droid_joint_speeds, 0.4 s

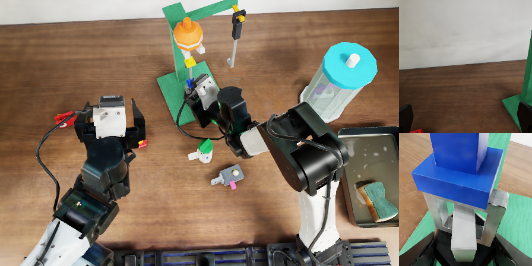R joints 27 121 49 49 -12 -5, 437 15 59, 70 59 -40, 65 -76 1, 44. L joints -31 48 29 5 -37 2, 309 183 273, 97 13 -19, 10 -98 -16, 87. Camera -1 5 890, 36 0 -93, -4 -100 -1

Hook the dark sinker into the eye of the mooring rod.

[0.00, 0.01, 0.01, 0.00, -0.01, -0.01, 1.00, 0.00, 0.00, 0.00, 0.00, 0.00, 0.00, 0.07]
